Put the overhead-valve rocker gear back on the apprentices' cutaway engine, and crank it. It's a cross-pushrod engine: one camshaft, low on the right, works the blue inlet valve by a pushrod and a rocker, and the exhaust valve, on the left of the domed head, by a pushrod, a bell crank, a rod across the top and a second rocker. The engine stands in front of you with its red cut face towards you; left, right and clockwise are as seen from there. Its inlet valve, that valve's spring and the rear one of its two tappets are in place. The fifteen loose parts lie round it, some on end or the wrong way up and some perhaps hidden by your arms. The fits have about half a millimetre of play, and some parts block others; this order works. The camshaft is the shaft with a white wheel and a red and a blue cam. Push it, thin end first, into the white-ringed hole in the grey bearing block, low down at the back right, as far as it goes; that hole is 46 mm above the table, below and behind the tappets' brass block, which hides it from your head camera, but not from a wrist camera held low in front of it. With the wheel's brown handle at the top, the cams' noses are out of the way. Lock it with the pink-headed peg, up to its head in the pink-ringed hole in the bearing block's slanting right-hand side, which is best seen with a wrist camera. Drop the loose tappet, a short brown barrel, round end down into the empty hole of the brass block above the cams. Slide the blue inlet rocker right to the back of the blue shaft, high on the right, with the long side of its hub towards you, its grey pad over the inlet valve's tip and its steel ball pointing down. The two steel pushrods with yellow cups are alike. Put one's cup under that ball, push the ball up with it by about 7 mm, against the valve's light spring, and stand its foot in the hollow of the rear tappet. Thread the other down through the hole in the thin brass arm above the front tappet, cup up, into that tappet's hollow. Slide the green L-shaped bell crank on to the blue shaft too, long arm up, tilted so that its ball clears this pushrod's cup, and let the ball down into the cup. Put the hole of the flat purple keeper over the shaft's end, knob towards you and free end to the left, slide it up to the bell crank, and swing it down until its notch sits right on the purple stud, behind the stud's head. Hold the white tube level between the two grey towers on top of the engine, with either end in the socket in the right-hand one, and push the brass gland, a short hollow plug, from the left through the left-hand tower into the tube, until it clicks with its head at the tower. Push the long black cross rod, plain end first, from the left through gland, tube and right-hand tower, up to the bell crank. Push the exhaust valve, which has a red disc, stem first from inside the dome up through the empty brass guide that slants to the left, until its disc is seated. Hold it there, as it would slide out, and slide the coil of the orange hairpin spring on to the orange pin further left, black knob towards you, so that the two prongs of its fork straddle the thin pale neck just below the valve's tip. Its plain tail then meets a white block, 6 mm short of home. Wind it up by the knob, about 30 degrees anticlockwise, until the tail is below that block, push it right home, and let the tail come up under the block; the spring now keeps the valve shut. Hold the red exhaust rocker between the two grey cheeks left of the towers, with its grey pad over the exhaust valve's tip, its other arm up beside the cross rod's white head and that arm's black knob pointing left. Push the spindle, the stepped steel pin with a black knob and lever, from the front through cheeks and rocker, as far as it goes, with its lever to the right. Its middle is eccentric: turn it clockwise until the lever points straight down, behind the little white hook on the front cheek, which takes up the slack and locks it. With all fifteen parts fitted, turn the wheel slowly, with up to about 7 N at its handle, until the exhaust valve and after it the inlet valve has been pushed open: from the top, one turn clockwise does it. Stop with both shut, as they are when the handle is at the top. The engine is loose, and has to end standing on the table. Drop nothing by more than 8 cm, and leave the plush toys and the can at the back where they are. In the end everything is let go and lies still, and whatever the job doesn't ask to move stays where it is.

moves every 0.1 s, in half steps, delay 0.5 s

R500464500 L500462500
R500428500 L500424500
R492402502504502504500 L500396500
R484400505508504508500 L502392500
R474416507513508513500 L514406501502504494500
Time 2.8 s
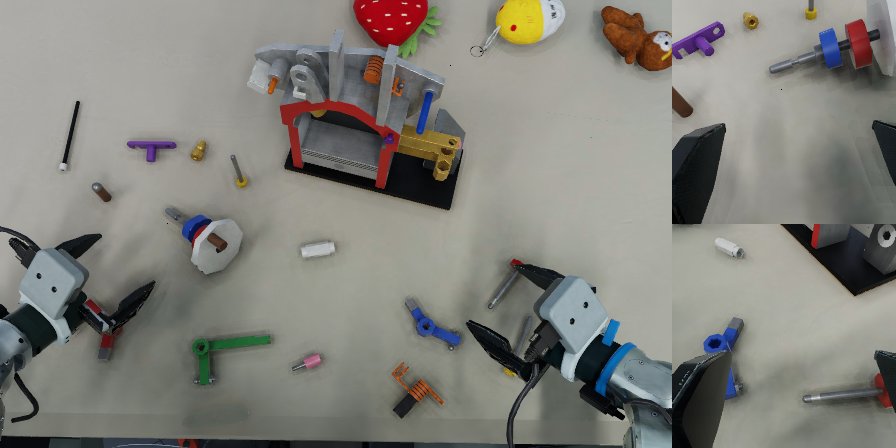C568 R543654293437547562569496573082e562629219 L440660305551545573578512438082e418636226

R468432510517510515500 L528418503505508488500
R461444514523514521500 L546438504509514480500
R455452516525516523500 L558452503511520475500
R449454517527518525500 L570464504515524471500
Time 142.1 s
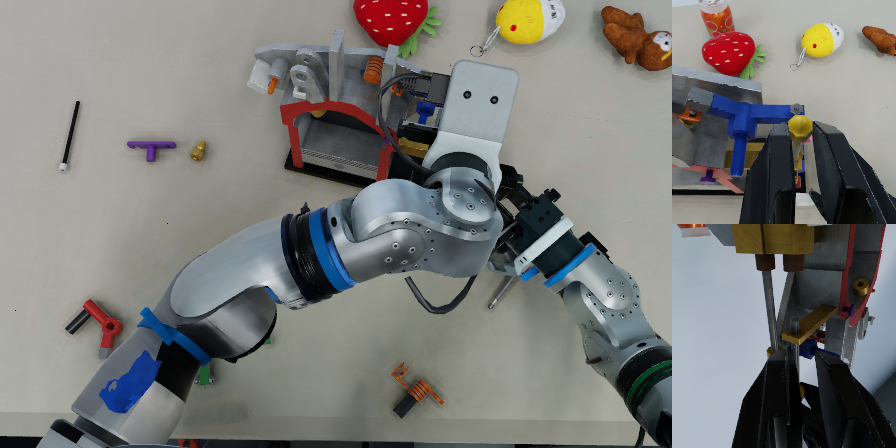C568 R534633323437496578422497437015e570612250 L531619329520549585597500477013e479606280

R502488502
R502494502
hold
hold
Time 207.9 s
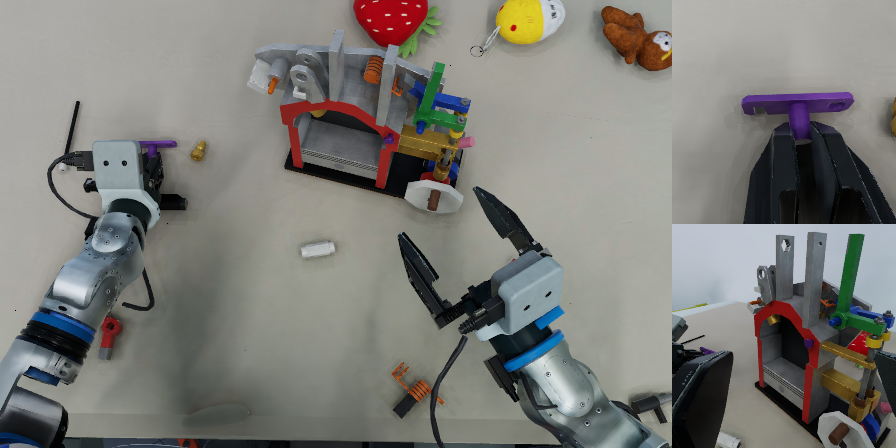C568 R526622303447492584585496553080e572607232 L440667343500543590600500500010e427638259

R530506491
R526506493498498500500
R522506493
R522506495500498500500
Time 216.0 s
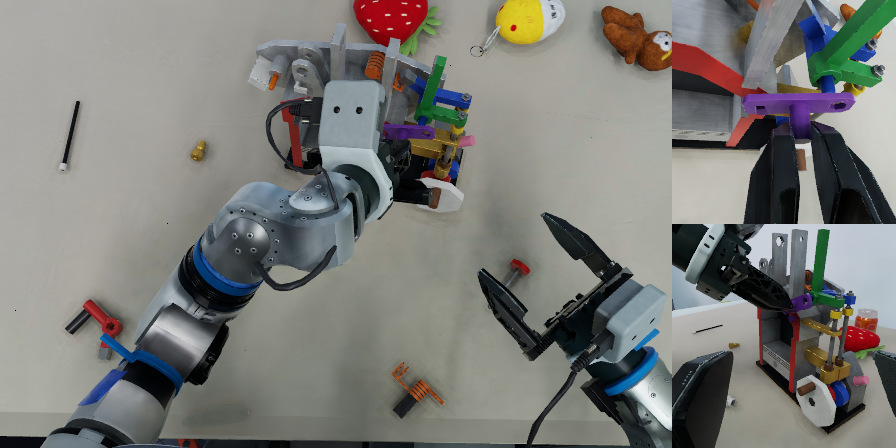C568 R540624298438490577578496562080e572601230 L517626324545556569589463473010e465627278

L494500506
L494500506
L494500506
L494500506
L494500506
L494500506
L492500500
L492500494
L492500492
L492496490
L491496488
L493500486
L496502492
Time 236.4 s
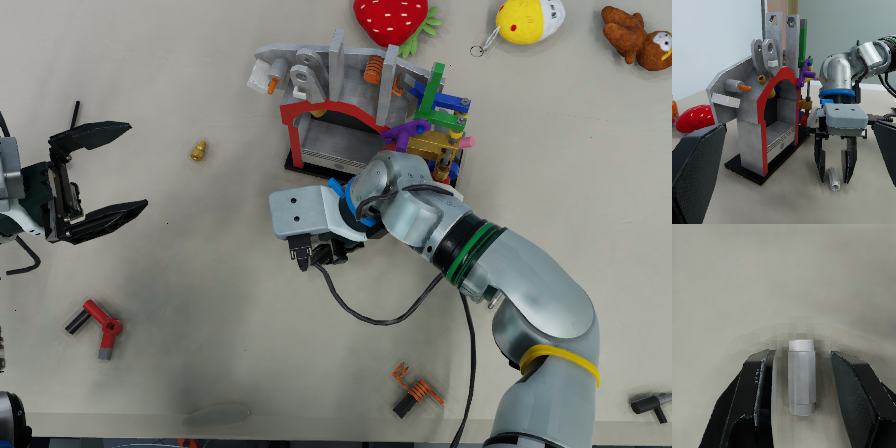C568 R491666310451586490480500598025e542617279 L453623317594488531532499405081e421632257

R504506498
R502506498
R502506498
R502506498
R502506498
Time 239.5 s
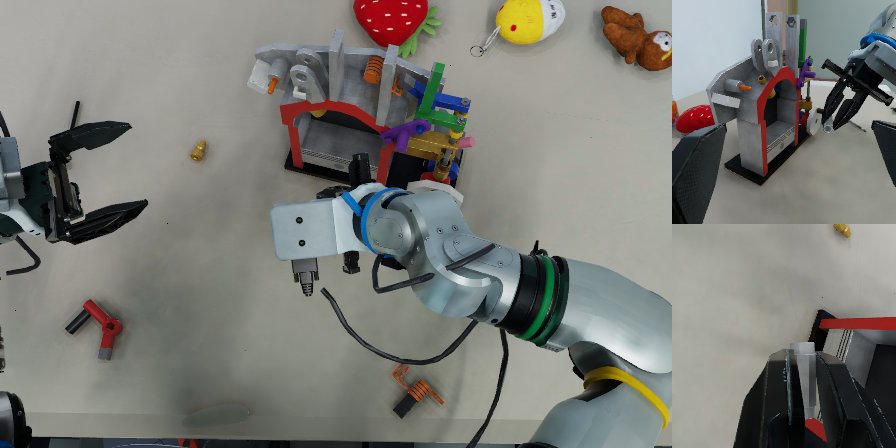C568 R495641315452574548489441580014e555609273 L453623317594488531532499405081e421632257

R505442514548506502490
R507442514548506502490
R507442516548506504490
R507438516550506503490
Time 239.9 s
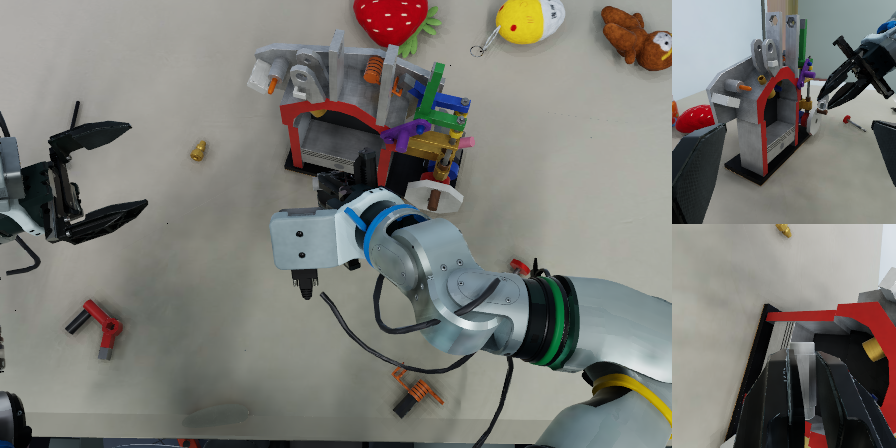C568 R496633318454559566492423563014e557609271 L453623317594488531532499405081e421632257

R507440514550506503490
R507442512550506501490
R505440512548506502490
R504442510546506502490
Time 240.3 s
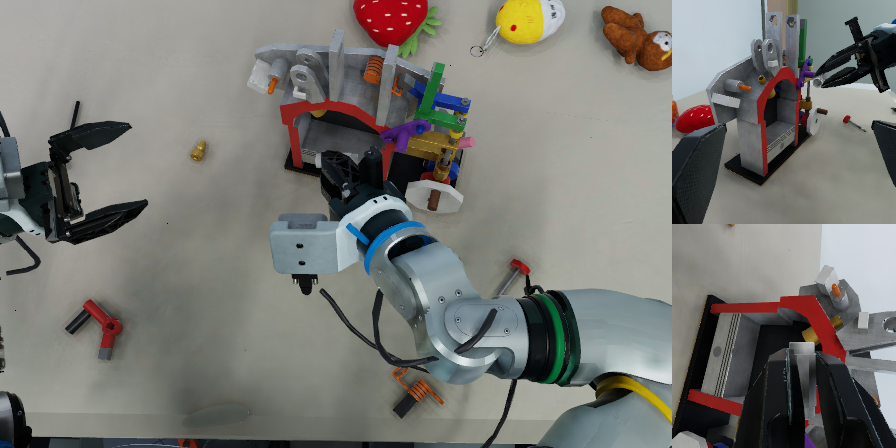C568 R497625320456539581494409541014e557609271 L453623317594488531532499405081e421632257

R503444512544504504490
R505450514540504504490
R503462516528502503490
R501476514516500501490
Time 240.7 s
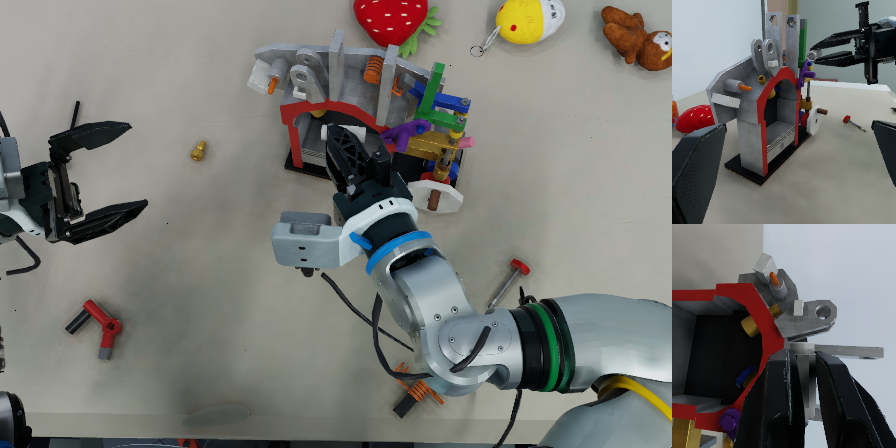C568 R499615323460512591496401511014e557610271 L453623317594488531532499405081e421632257

R501482516510500501490
R501482516510500501490
R503482516510500501490
R501482512510500501490
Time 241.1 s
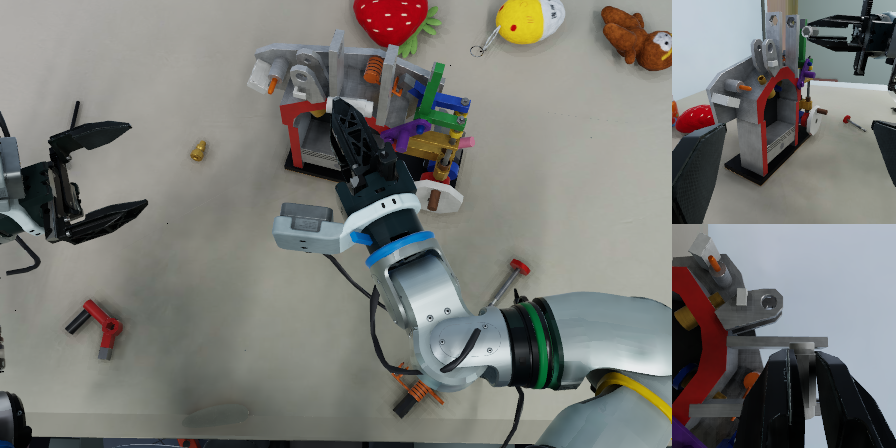C568 R500608325463492592497401490014e557610271 L453623317594488531532499405081e421632257

R500482508508500502490
R500484504506500502490e500508498
R498484500e500508498
R498484500
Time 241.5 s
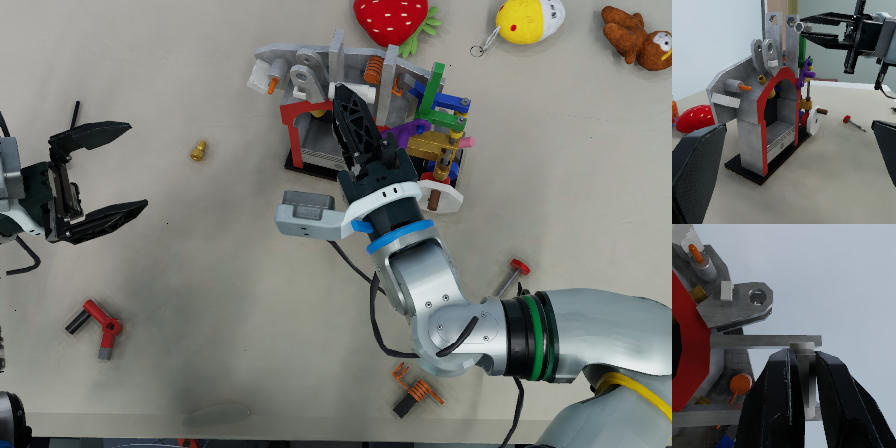C568 R501608328463489592496401487014e557610271 L453623317594488531532499405081e421632257

R496484500
R498488500
R498490498
R498492498
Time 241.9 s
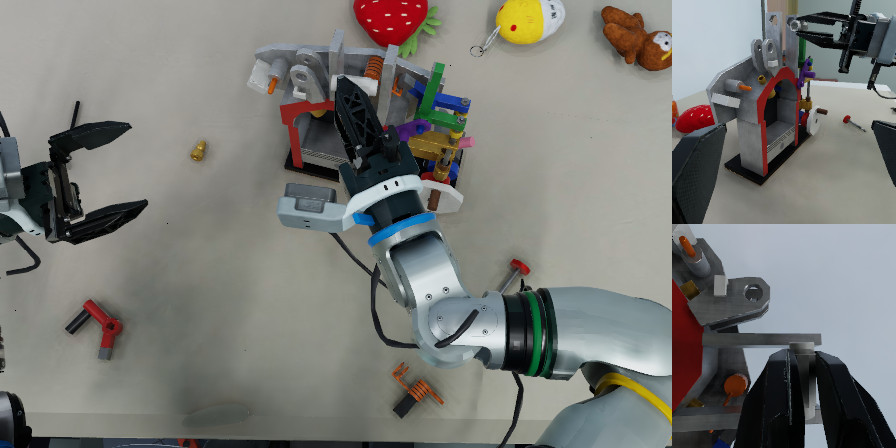C568 R501608329464488592496401486014e557611271 L453623317594488531532499405081e421632257

hold
hold
hold
hold
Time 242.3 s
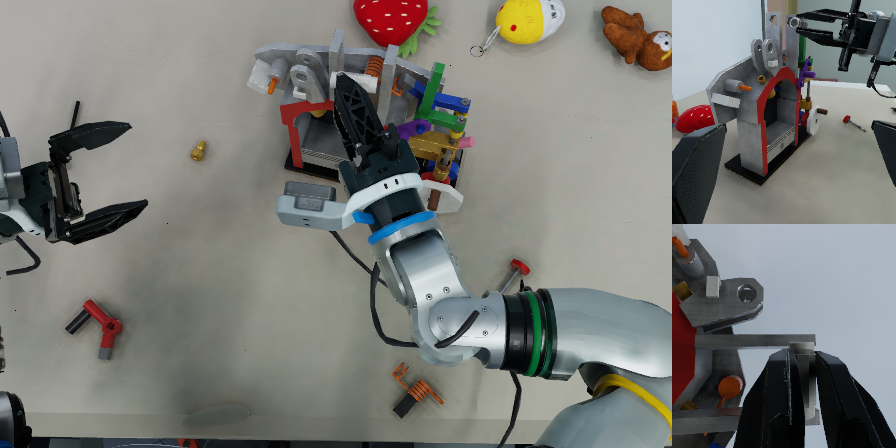C568 R501606329463486592497401484014e557611271 L453623317594488531532499405081e421632257

hold
R500500506500496500490
R500502510500494498490
R507504516
R511506519
R513504515498504500490
R514504509498506500490
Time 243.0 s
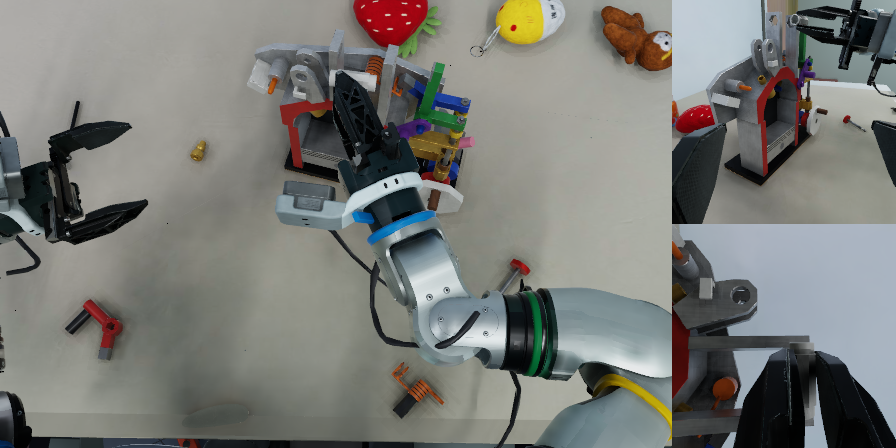C568 R500605329462485591497401483014e557611271 L453623317594488531532499405081e421632257

R514502509498514500490
R513502511498520500490
R511502513500518500490
R511504513500516500490
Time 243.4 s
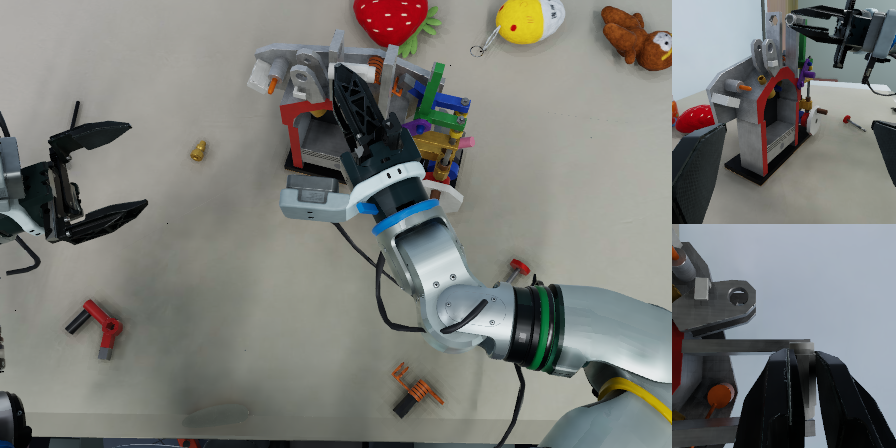C568 R500605331460486590496402483014e557611270 L453623317594488531532499405081e421632257

R515504519500514498490
R515502519500512498490
R517504521498510498490
R517504521498510498490
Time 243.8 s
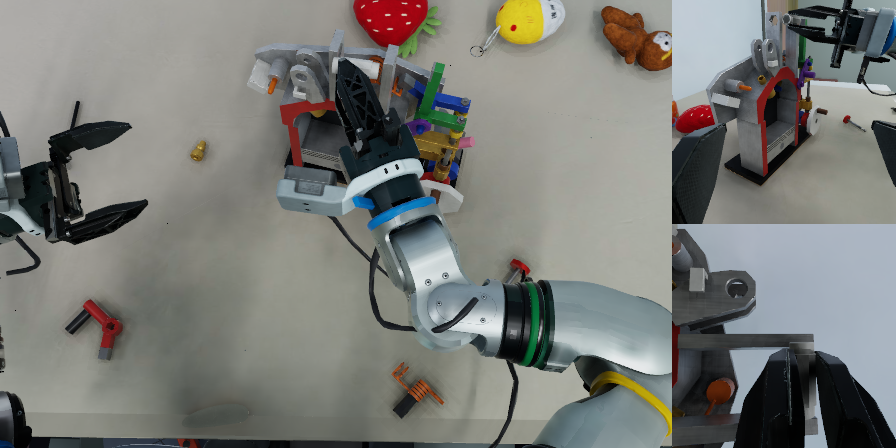C568 R501605332465486593496401484014e556611272 L453623317594488531532499405081e421632257

R519506515498508498490
R520506509496508498490
R518508505496506498490
R518508507496508500490
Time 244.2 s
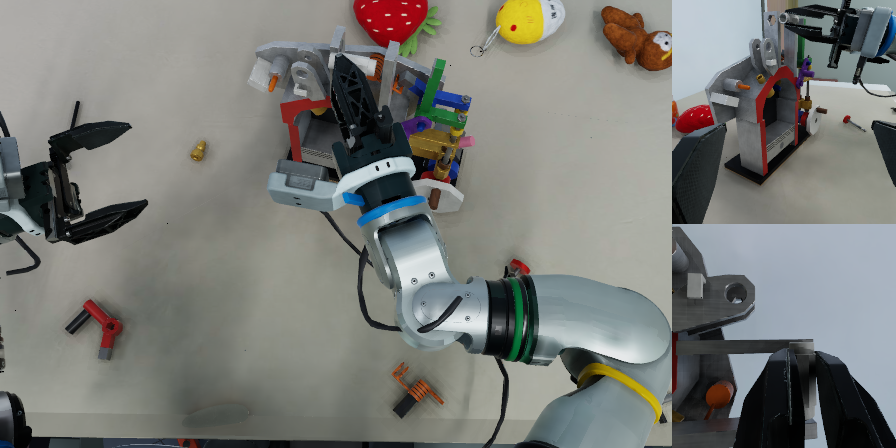C568 R501605333469485594496402483014e553612274 L453623317594488531532499405081e421632257

R518506509498508500490
R520506509498508500490
R518506509498508498490
R518506509498508498490
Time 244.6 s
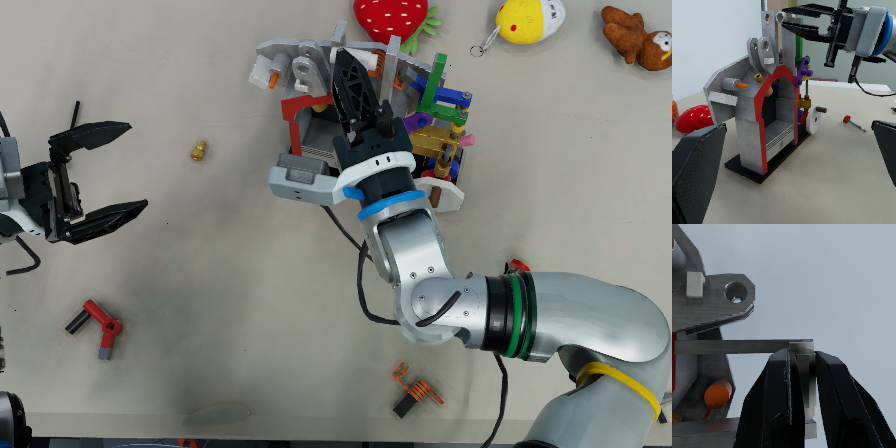C568 R501605334469485594496402483014e553611274 L453623317594488531532499405081e421632257

R520506509498508498490
R518506509498508498490
R518506509498508498490
R520506509498510498490
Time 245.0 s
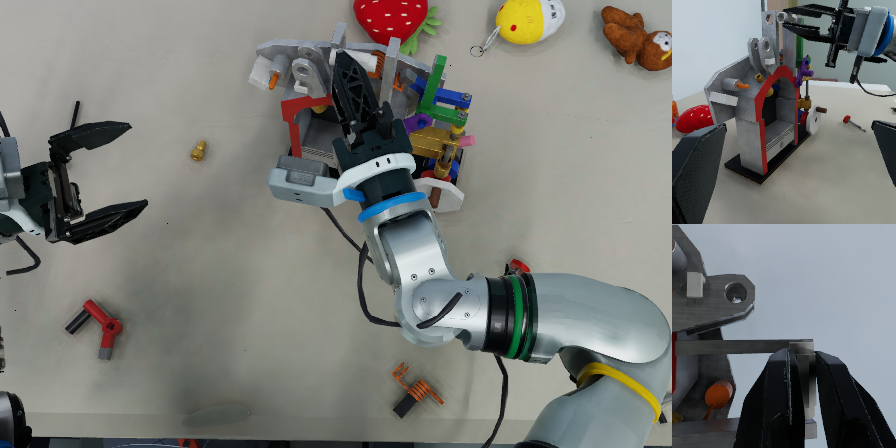C568 R501605334469485594496402483014e554611274 L453623317594488531532499405081e421632257

R518506509498508498490
R518506509498508498490
R519506511498508498490
R518506505498502498490
R518504501498494498490
R516504497498490500490
R514502497500490500490
R512500497
R506500496
R504502498
R504502496
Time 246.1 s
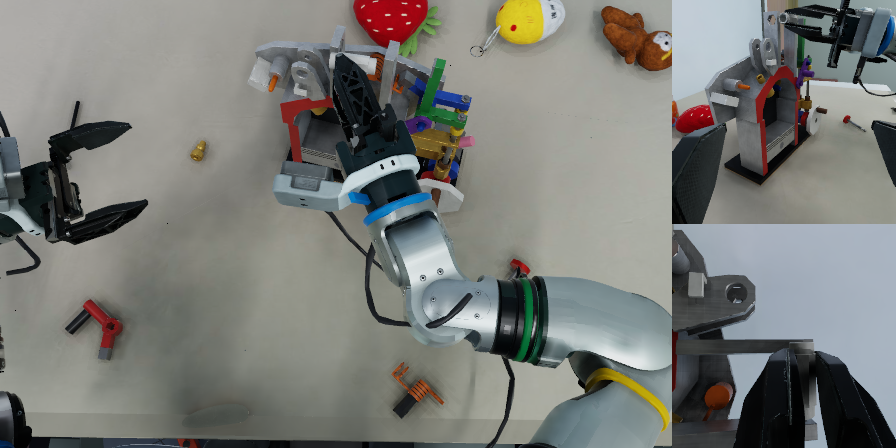C568 R501605333464485592496402483014e555611272 L453623317594488531532499405081e421632257

R498502492
R496502492
R498502496
hold
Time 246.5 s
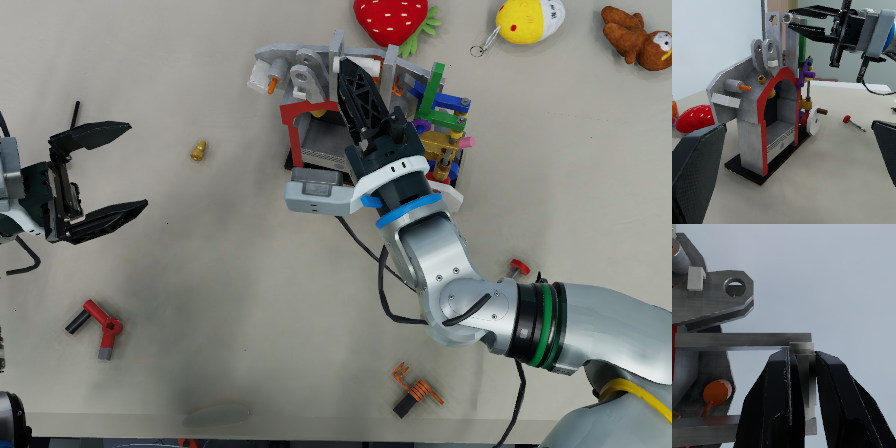C568 R502605332462485591497402482014e558611270 L453623317594488531532499405081e421632257

hold
hold
hold
hold
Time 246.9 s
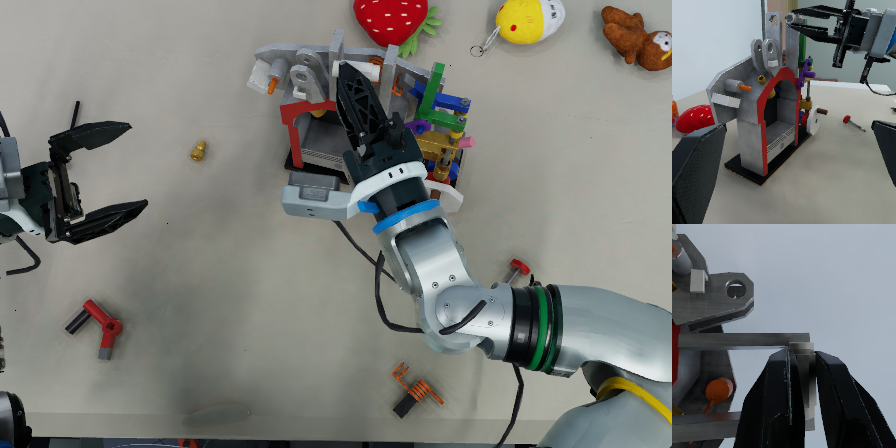C568 R501605331462485591497402482014e557611270 L453623317594488531532499405081e421632257

R498502494
R494502490498498502490
R491502486
R496502490
R500502494
R500504498
R502504500
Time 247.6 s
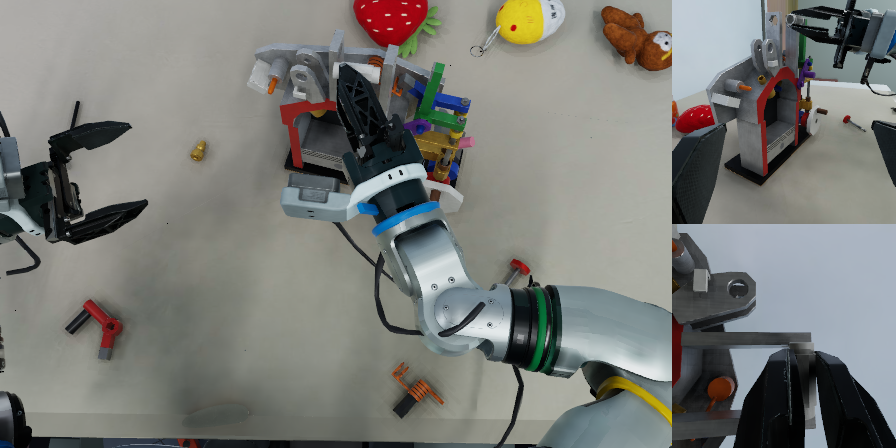C568 R501605330462485591496402482014e557611271 L453623317594488531532499405081e421632257

R502504500
hold
hold
hold
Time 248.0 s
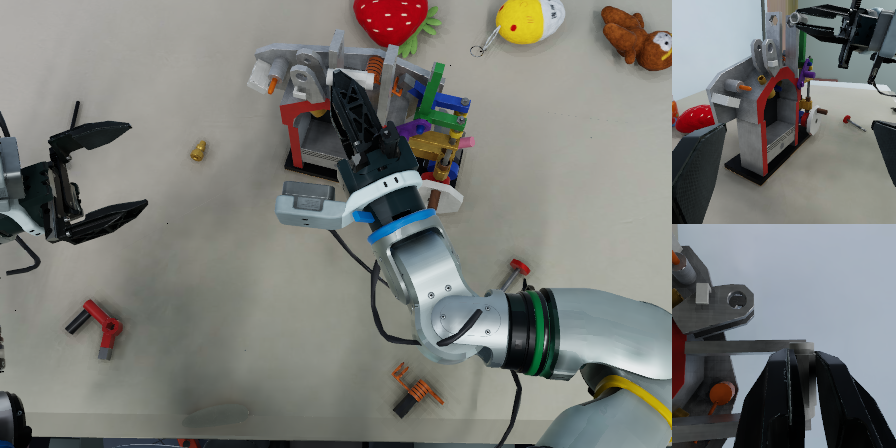C568 R500605329461485591497402483014e557611271 L453623317594488531532499405081e421632257

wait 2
R504502508
R505502516
R509500520
R511498517
R511498511500504502490
R510498507500506502490
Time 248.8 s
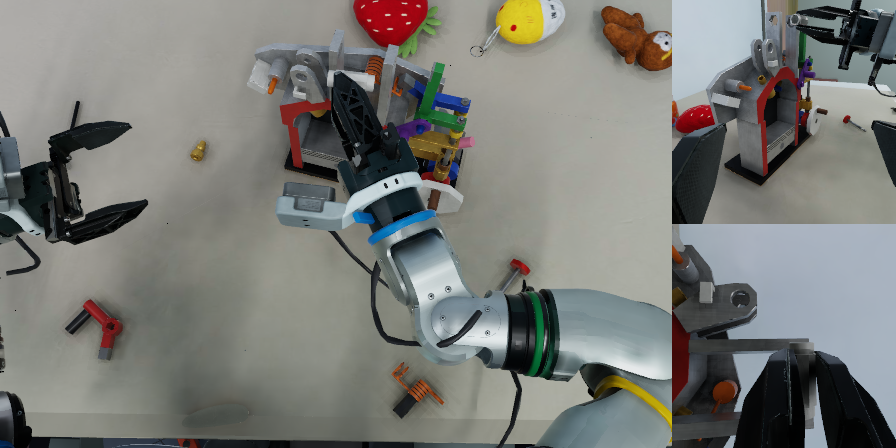C568 R500606329462486591497401483014e557611271 L453623317594488531532499405082e421632257

R508498508500512502490
R504498510500518502490
R507498514500518500490
R509498514500514498490
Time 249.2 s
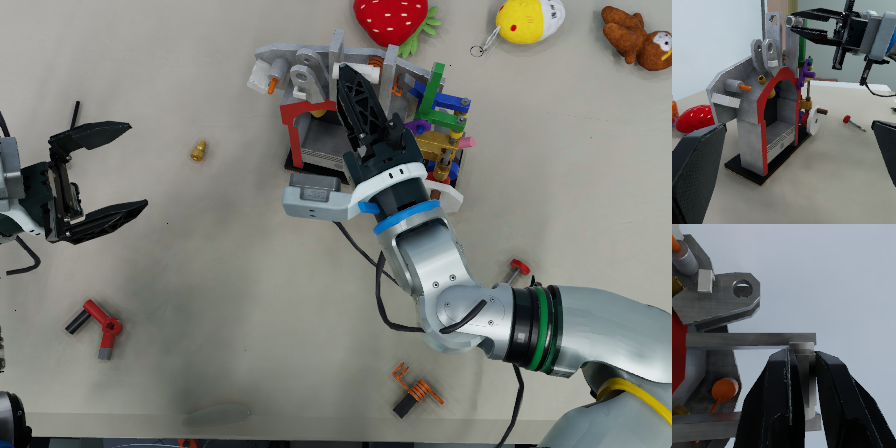C568 R502606331462486591497402483014e557611270 L453623317594488531532499405082e421632257

R509498516502510498490
R509498518502508500490
R509496518502508500490
R509494516502506500490
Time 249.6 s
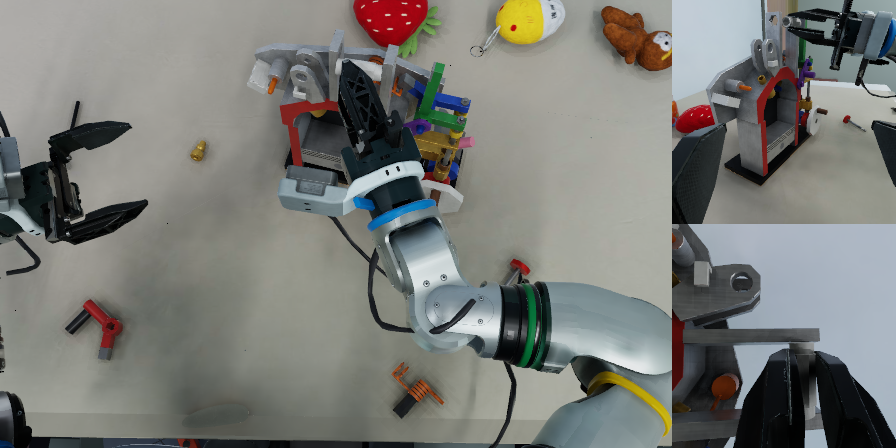C568 R502606332468486594497401484014e555612272 L453623317594488531532499405082e421632257

R508494508
R510496501
R508494500
R510494503
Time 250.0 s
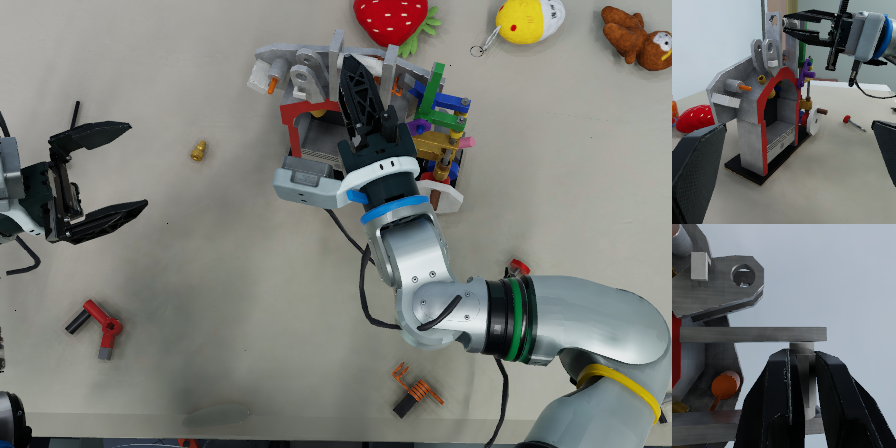C568 R503607335472486595495401484014e553612274 L453623317594488531532499405082e421632257

R512496503
R512496503
R512496503
R510496503
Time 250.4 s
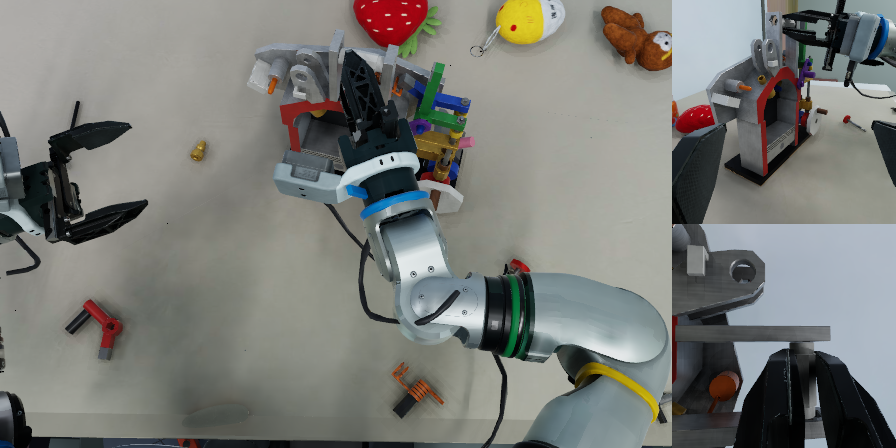C568 R503607335472486595495401484014e553612274 L453623317594488531532499405082e421632257

R510496503
R510496503
R510496503
R508496504
R508496504
R508496502
R506496502
R508496502
R508496504
R508496502
R508496502
R508496502
R508496504
R510496505
R514494505
R512494507500504502490
R512494509
R512492507
R512492503
R502498498
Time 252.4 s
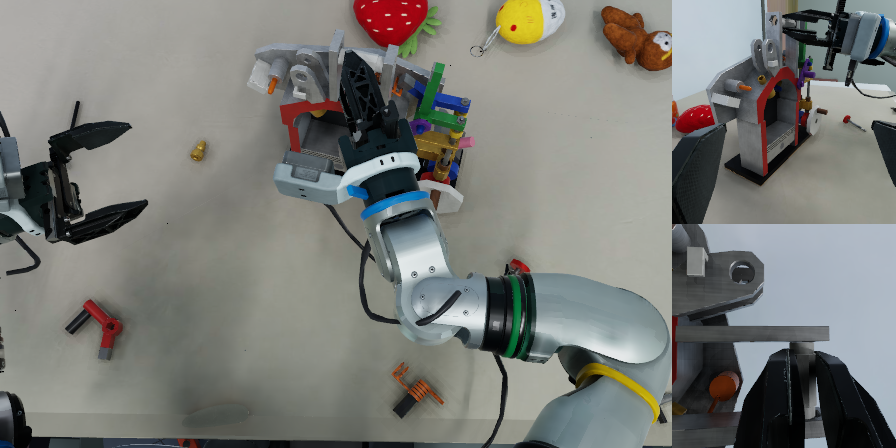C568 R503606335472486595495401484014e553612274 L453623317594488531532499405082e421632257

R502498496
R506502500
R506504502
R506504504
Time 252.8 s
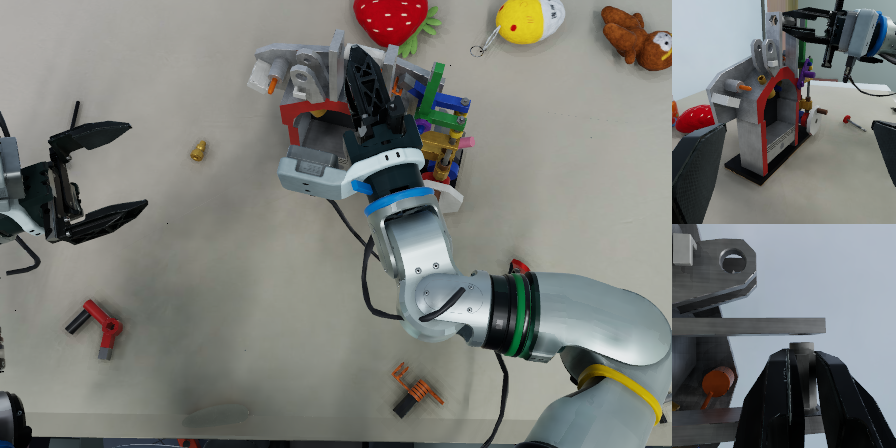C568 R504606336473486595496401484014e554612273 L453623317594488531532499405082e421632257

R506502506
R504500502
R502500498
hold
